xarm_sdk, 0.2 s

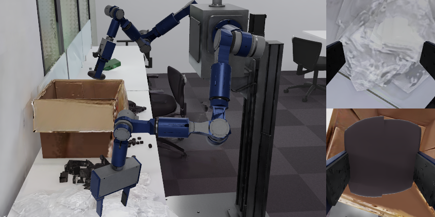R 578 -226 387, 38 13 -91, 18 -98 -7, 59. L 508 509 127, 15 -22 -96, -85 -53 -1, 86. Base. Camera 459 1603 867, -10 -93 -34, -99 11 0
right.set_servo_cartesian([578.0, -226.1, 386.9, -175.8, -23.6, 8.8])
right.set_gripper_position(582)
left.set_servo_cartesian([508.2, 508.9, 127.4, -179.6, -15.5, -58.1])
left.set_gripper_position(850)
base.move(0.0, 0.0, 0.0)

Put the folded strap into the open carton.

right.set_servo_cartesian([601.4, -254.7, 390.0, -176.0, -24.4, 4.8])
right.set_gripper_position(534)
left.set_servo_cartesian([508.3, 508.7, 127.4, -179.6, -15.5, -58.1])
